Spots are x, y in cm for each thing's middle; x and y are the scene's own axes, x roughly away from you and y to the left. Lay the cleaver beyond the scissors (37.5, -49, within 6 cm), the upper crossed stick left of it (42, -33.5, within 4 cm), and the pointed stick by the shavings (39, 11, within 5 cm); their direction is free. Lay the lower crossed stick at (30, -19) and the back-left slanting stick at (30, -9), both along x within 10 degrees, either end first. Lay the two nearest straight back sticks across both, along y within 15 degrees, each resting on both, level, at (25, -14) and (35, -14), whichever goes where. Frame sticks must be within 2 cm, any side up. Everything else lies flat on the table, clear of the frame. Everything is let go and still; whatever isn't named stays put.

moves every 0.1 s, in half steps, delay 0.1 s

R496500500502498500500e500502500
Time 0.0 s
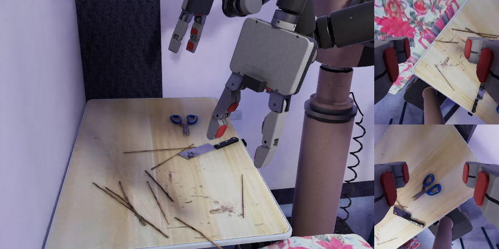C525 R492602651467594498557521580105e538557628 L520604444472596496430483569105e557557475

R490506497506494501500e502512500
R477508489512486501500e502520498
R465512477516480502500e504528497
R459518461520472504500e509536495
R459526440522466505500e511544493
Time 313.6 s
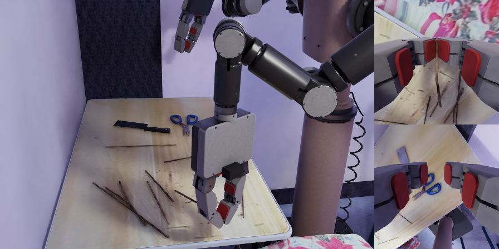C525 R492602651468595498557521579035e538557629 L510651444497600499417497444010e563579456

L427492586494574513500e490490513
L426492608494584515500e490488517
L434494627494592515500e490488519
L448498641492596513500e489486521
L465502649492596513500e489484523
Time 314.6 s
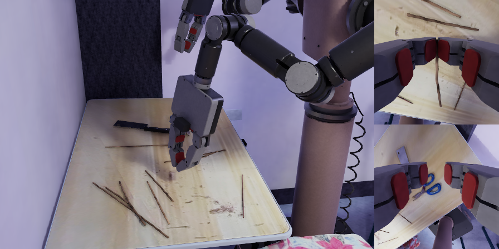C525 R492602651468595498557521579036e538557629 L490652509479597511450480584010e558573465

L522514563496542503500e498492514
L514508536498524502500e499494510
L504502513500508500500e500498504
L502502502
hold
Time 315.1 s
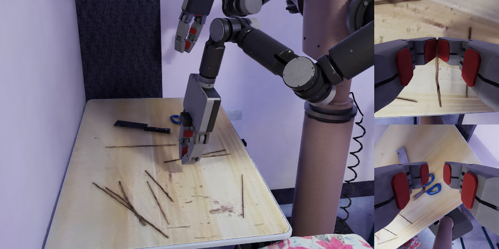C525 R492602651468595498557521579035e538557629 L494654521480597514474481595010e558571468

hold
hold
hold
hold
hold
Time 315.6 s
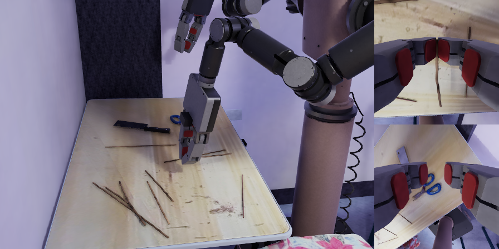C525 R492602651468595498557521579036e538557629 L494654521480597515474481595010e558571468

hold
hold
hold
hold
hold
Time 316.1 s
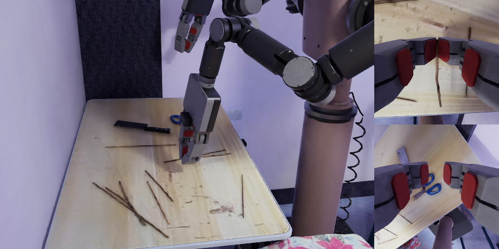C525 R492602651468595498557521579034e538557629 L494654521480597515474481595010e558571468

hold
hold
hold
hold
hold
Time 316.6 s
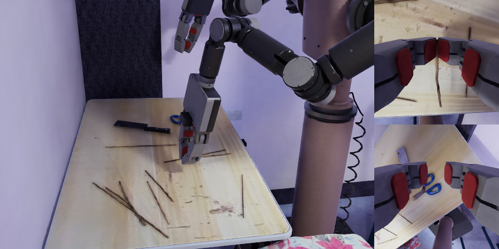C525 R492602651468595498557521579037e538557629 L494654521480597515474481595010e558571468

hold
hold
hold
hold
hold
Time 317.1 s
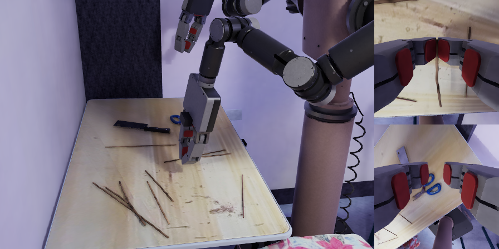C525 R492602651468595498557521579034e538557629 L494654521480597515474481595010e558571468

hold
hold
hold
hold
hold
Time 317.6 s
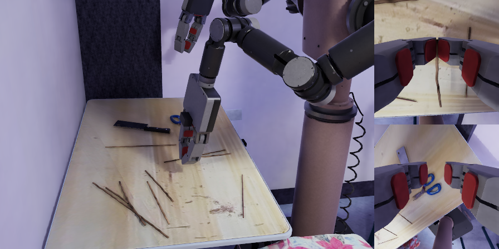C525 R492602651468595498557521579037e538557629 L494654521480597515474481595010e558571468

hold
hold
hold
hold
hold
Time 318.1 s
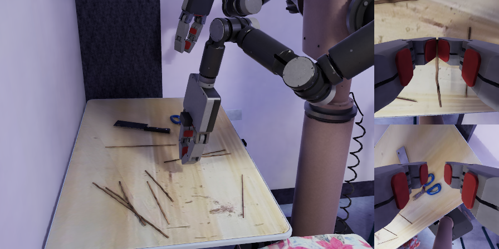C525 R492602651468595498557521579035e538557629 L494654521480597515474481595010e558571468

hold
hold
hold
hold
hold
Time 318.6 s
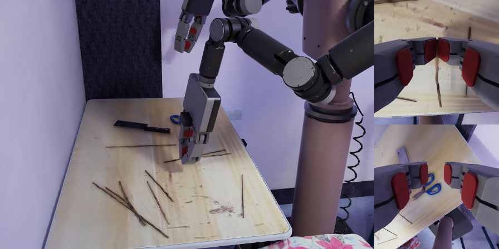C525 R492602651468595498557521579036e538557629 L494654521480597515474481595010e558571468

hold
hold
hold
hold
hold
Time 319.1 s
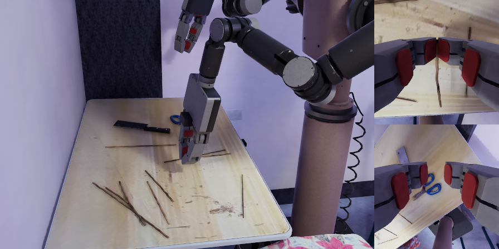C525 R492602651468595498557521579035e538557629 L494654521480597515474481595010e558571468

hold
hold
L500506500
L500512500
L500514498498502502500
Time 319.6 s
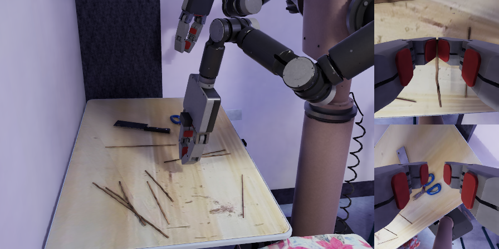C525 R492602651468595498557521579036e538557629 L494655521480597515474480595010e558572468

L500514498
L500514500e509516511
L500510500e508516513
L504510502
L500510500
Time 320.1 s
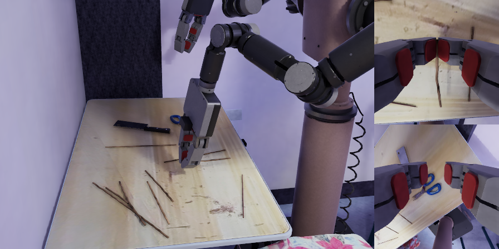C525 R492602651468595498557521579035e538557629 L494658521480597514475481595010e559575469

L500508500
L500506498
L500506500
L500506500
L500506500
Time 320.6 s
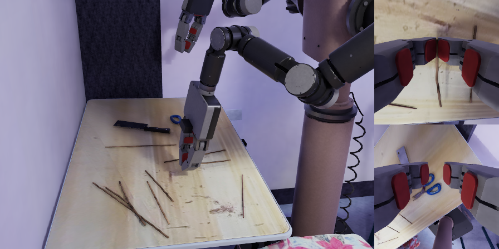C525 R492602651468595498557521579035e538557629 L494660521480597514475481595010e560576470

L500504500e505510507
L500504500e507510507
L502506502
L500506500
L500504498
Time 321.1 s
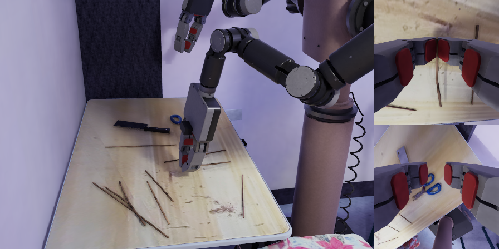C525 R492602651468595498557521579035e538557629 L494661521480597514475481595010e561577471

L500504500
L500506500
L500506500
L500504498
hold
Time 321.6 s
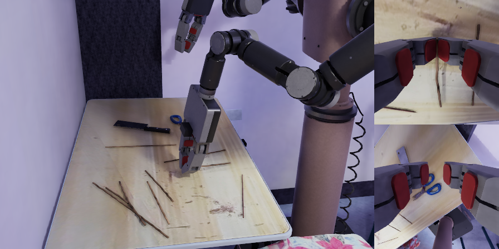C525 R492602651468595498557521579035e538557629 L494663521480597514475481595010e561578471

hold
hold
hold
hold
hold
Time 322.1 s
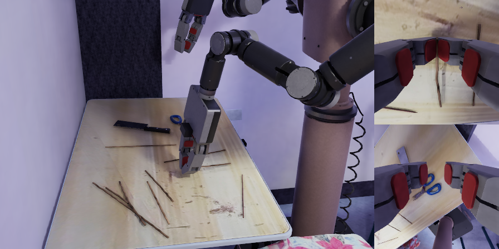C525 R492602651468595498557521579036e538557629 L494663521480597514475481595010e561578471

hold
hold
hold
hold
hold
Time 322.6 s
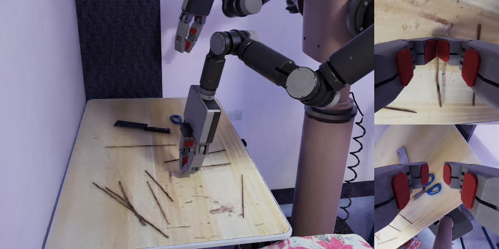C525 R492602651468595498557521579035e538557629 L494663521480597514475481595010e561578471

hold
hold
hold
hold
hold
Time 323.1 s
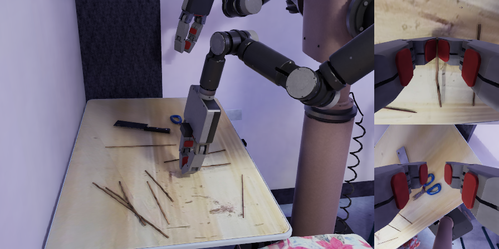C525 R492602651468595498557521579036e538557629 L494663521480597514475481595010e561578471

hold
hold
hold
hold
hold
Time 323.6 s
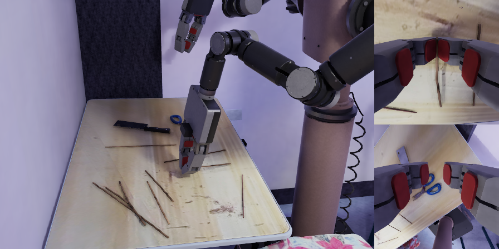C525 R492602651468595498557521579035e538557629 L494663521480597514475481595010e561578471

hold
hold
hold
hold
hold
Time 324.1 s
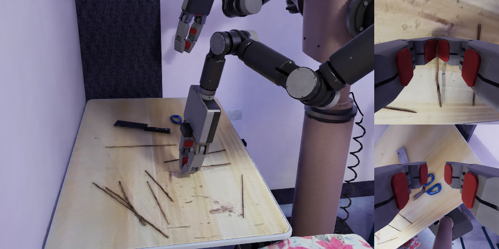C525 R492602651468595498557521579037e538557629 L494663521480597514475481595010e561578471

hold
hold
L500500502500500502526
L502500502500500502526
L502500502500500500510
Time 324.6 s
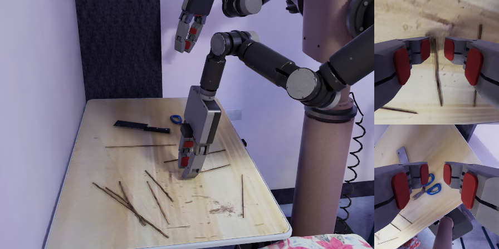C525 R492602651468595498557521579034e538557629 L494663521479597514475481595032e561578470

hold
L500486500
L500470502
L498434502
L500404502
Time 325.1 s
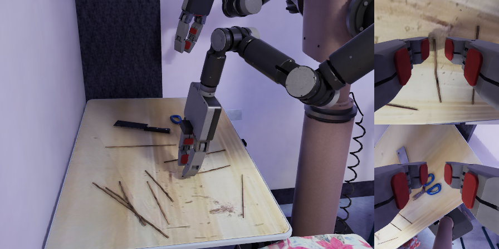C525 R492602651468595498557521579037e538557629 L494659520480597513475482595033e560576471

L498436504502500502505
L498482504
hold
hold
hold
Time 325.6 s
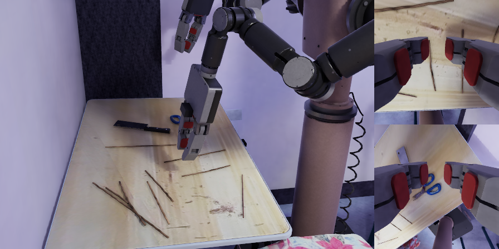C525 R492602651468595498557521579034e538557629 L494648521478597514476480595036e558572471

hold
hold
L500500500500500500506
hold
hold
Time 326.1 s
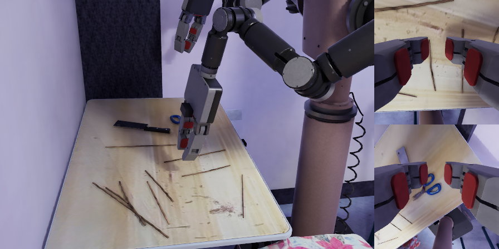C525 R492602651468595498557521579037e538557629 L494648521478597514475480595034e558572471

hold
hold
hold
hold
hold
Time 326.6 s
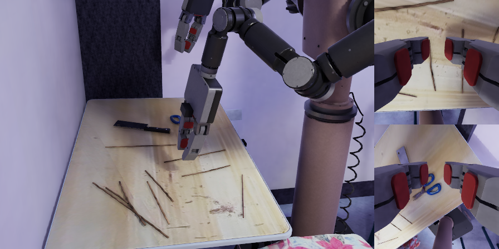C525 R492602651468595498557521579034e538557629 L494648521478597514475480595036e558572471

hold
hold
L500500500500500500505
hold
hold
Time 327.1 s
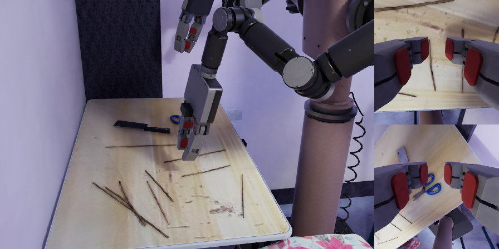C525 R492602651468595498557521579037e538557629 L494648521478597514475480595035e558572471

hold
hold
hold
hold
L500500500500500500505
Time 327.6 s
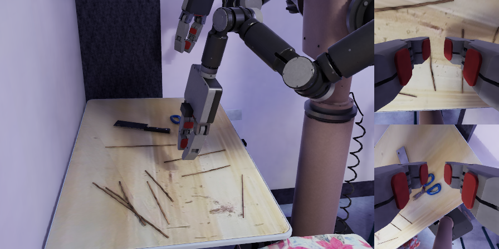C525 R492602651468595498557521579034e538557629 L494648521478597514475480595034e558572471

hold
hold
hold
L500500500500500500505
hold
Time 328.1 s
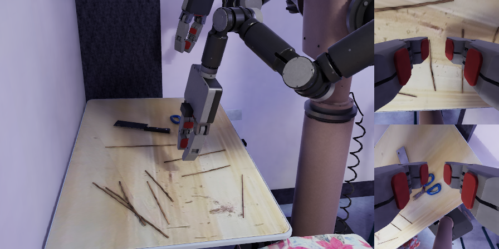C525 R492602651468595498557521579036e538557629 L494648521478597514475480595036e558572471

hold
L500500500500500500505
hold
hold
hold
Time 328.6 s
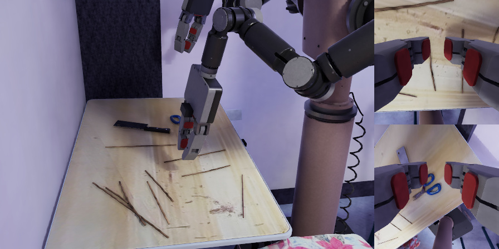C525 R492602651468595498557521579035e538557629 L494648521478597514475480595033e558572471

hold
hold
hold
L500500500500500498506
hold
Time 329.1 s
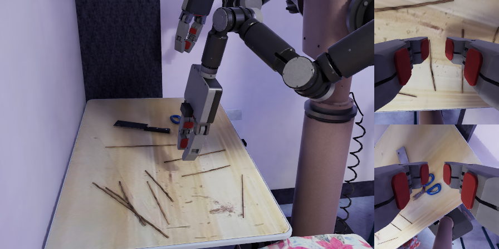C525 R492602651468595498557521579035e538557629 L494648521479597514475481595037e558572471

hold
hold
hold
hold
hold
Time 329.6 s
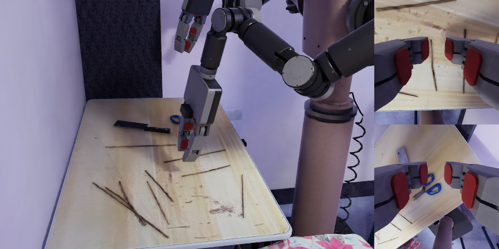C525 R492602651468595498557521579036e538557629 L494648521479597514475481595034e558571471

L500500500500500500505
hold
hold
hold
hold
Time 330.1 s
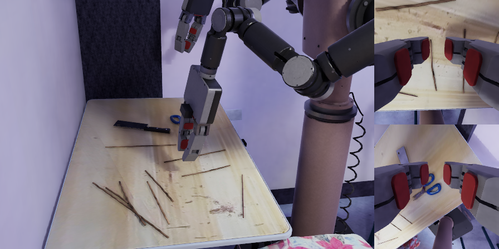C525 R492602651468595498557521579035e538557629 L494648521479597514475481595036e558571471

hold
hold
L500500500500500500505
hold
hold
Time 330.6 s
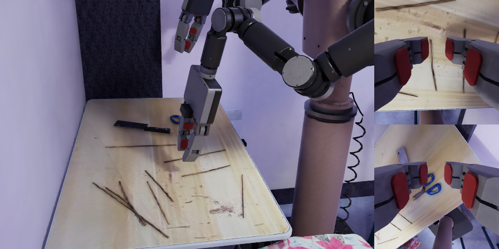C525 R492602651468595498557521579037e538557629 L494648521479597514475481595035e558571471

hold
hold
hold
hold
L500500500500500500505
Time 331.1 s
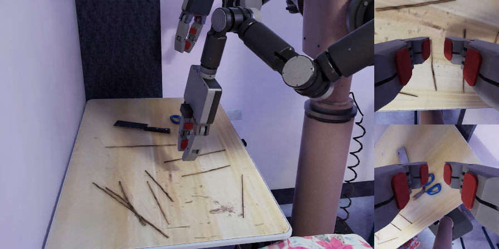C525 R492602651468595498557521579034e538557629 L494648521479597514475481595034e558571471

hold
hold
hold
hold
hold
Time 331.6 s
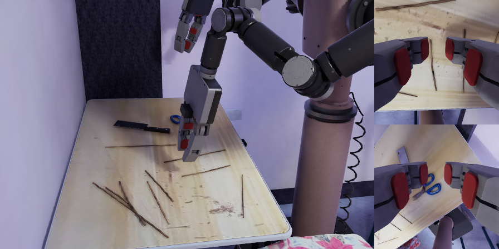C525 R492602651468595498557521579037e538557629 L494648521479597514475481595036e558571471

hold
L500500500500500500505
hold
hold
hold
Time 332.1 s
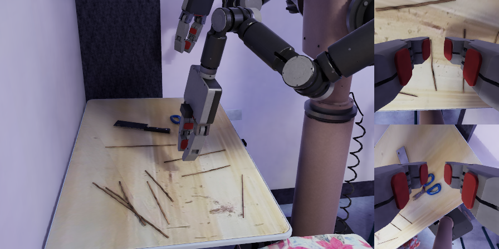C525 R492602651468595498557521579035e538557629 L494648521479597514475481595033e558572471

L508502503502500498500e502506498
L527510509509502493500e507520489
L550518516520504486500e515538478
L568518517529506481506e524554469
L577514514535506480500e535564462
